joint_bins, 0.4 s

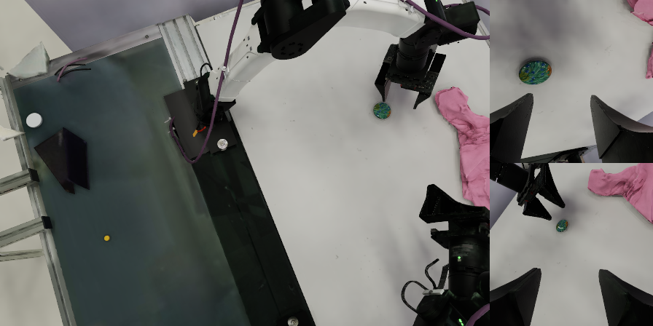R joints 20 80 46 14 -30 21, 345 -84 188, 61 74 -29, 57 -66 -50, 65. L joints -12 121 96 -49 12 -55, 431 156 71, 25 -25 -94, 62 -70 35, 65. Camera -28 -3 814, 8 19 -98, 93 -37 0

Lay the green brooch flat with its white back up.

128 128 128 128 128 128 186 119 164 183 77 106 141 189
